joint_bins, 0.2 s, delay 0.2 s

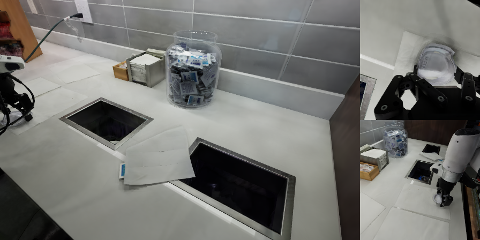R joints 11 -3 17 -162 3 159 -1, 327 176 8, 0 0 -100, -44 90 0, 73. Camera 228 -572 394, 66 44 -61, 56 -83 2

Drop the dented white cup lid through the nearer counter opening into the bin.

129 116 127 128 134 116 122 93
